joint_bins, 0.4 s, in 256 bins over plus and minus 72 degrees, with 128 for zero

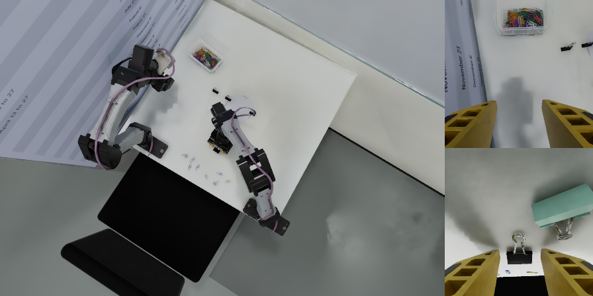R joints 57 126 90 -68 -20 57, 143 20 17, -40 1 -91, -4 -100 1, 45. L joints 12 61 59 -59 10 17, 252 334 188, 48 -7 -87, -14 -99 0, 49. Camera 16 -75 1213, 11 7 -99, 53 -85 0

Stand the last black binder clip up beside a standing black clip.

128 128 128 128 128 128 119 128 128 128 128 128 128 134
